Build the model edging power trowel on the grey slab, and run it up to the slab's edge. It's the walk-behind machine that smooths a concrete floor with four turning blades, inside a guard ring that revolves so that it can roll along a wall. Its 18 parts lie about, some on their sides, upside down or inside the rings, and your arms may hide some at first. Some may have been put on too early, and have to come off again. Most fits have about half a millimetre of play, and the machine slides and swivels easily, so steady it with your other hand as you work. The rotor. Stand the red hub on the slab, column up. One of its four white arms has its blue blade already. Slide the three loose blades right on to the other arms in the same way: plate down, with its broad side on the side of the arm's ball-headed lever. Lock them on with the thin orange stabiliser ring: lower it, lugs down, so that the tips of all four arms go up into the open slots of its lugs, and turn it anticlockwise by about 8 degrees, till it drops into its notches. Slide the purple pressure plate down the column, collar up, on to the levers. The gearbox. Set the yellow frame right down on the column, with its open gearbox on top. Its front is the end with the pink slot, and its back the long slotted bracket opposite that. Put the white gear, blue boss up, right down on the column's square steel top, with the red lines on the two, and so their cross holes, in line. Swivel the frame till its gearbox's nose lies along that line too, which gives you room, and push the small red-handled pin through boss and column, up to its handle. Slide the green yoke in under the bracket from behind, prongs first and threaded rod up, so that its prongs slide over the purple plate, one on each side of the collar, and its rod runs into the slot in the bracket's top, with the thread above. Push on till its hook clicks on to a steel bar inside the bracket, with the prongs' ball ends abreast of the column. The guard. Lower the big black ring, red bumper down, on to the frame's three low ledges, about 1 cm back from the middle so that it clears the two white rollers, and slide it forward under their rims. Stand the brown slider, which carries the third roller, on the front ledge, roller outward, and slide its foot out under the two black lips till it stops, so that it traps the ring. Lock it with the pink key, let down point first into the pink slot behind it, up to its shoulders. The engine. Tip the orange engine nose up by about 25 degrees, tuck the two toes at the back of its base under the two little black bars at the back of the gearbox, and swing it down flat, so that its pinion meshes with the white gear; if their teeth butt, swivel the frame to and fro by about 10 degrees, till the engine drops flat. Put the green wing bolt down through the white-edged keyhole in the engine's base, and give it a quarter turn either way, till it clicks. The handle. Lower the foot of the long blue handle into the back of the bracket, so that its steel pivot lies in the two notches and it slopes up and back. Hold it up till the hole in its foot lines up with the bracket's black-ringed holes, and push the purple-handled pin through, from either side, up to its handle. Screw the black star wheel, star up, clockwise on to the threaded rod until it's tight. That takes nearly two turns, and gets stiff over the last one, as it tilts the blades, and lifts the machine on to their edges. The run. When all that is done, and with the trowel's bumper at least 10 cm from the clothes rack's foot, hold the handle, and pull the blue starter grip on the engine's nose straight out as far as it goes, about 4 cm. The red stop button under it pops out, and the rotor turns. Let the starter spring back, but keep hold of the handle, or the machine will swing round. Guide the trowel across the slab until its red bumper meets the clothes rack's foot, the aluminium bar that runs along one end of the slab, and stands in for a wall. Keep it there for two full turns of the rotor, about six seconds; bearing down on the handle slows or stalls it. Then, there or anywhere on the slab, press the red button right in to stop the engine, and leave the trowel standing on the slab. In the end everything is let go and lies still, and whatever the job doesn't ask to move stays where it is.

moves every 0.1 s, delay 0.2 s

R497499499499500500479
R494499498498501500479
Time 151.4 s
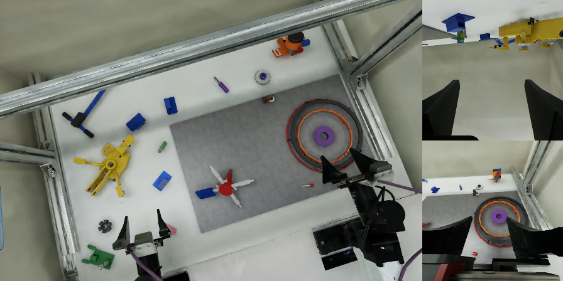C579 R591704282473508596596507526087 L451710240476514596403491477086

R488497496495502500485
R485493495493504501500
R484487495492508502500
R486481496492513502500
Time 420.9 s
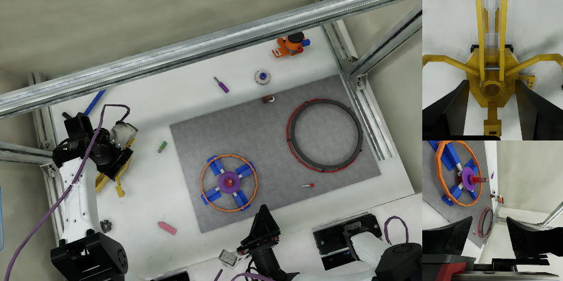C579 R532705241466528589503405531086 L422728277509599514419499559061

hold
L499500499500501500460
L499500499500501500460
L499500499500501500460
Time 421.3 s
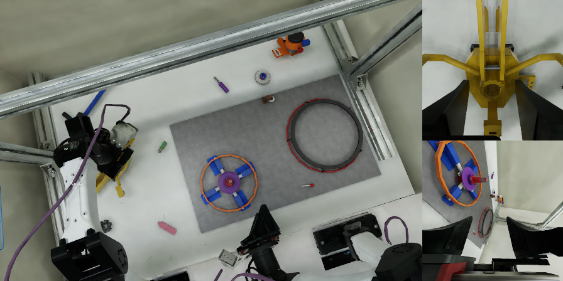C579 R532705241466528589503405531086 L422728277509599514419499559055

L499500499500501500471
L500500499500501500471
L500500499500501500471
hold
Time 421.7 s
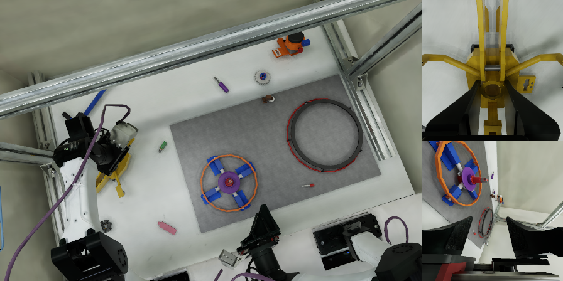C579 R532705241466528589503405531086 L422728277509599514419499558030

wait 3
R499499501500499500500 L500495499
R497499503499498501500 L500490499
R494498505499496502500 L501485499500500499490
R491496508498494503500 L502479499
R487494510498492505500 L507477501501495496490
R482493512497490506500 L512475503503491493490
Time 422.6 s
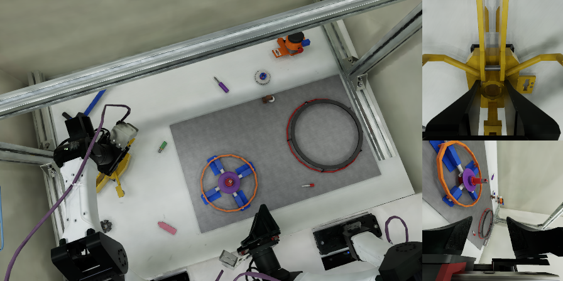C579 R532705241463529588502405532086 L422728277509599514419500559030

R477492511497487507500 L520473505505485489490
R472491511497485508500 L527472505505481486490
R467489513496482510500 L531468505505478483490
R463486514496480512500 L534465505505476482490
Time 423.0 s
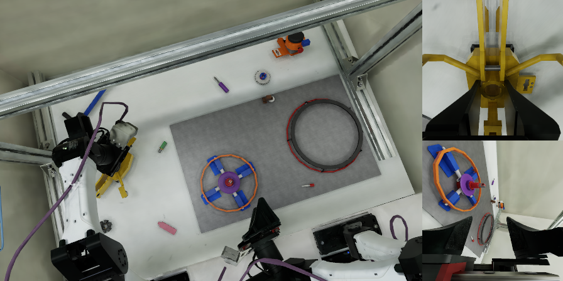C579 R530704245455529584504406535086 L425727276515598513416505553030

R459483515495476515500 L537461504505476480490
R455480515495473516500 L539459504505476480490
R453478514495471518500 L540460503504476479490
R451476513495469518500 L540461503502477478490
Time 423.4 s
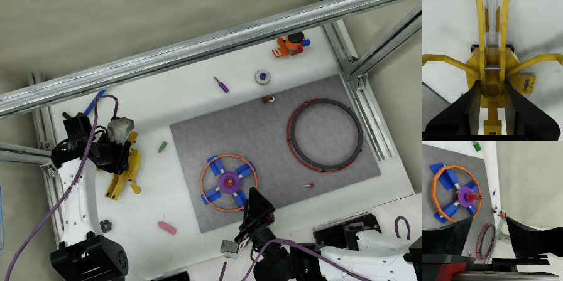C579 R524703252442530575506409540086 L433724276526595518408519535030

R452476511496468519500 L540462504501477477490
R452475510496467519500 L539462504501478476490
R453476508497467519500 L539461503500479476490
R453479507497466518500 L539459504500479476490
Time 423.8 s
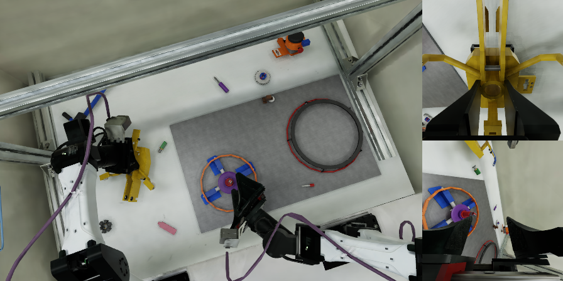C579 R514699260424526559509413548086 L442719276539590522408536515030

R452480506497466518500 L538457506500480476490
R451473506497466520500 L538457506500480475490
R451464505498467522500 L537456505499481474490
R454461504498468523500 L535456505498482474490
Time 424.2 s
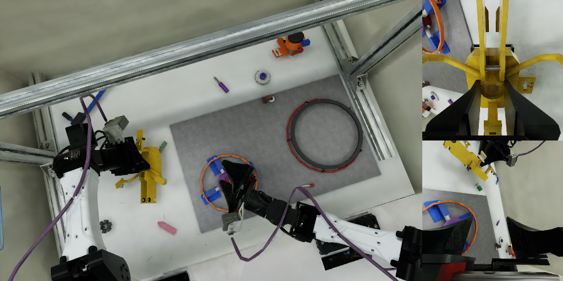C579 R505700267410521539506418557086 L451715275550582526416553494030

R463465500499472520500 L534455505497483473490
R470470497499476517500 L533455504497484473490
R480475493500483513500 L533455503496485472490
R486478492501488510500 L532454502495486472490
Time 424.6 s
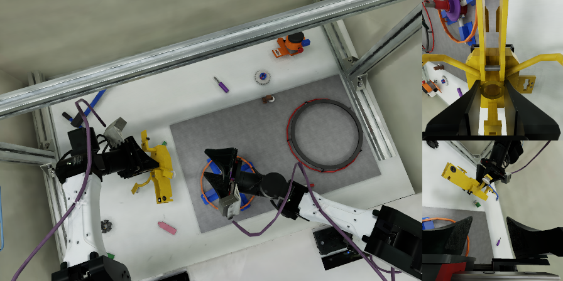C579 R495696272402508517504422562086 L459710274561573530431568476030

R491481494502492508500 L530453502495487472490
R493484497503495506500 L529453501494488471490
R494485500503496506500 L527454499494489472490
R494486501503497506500 L524455499494491473490
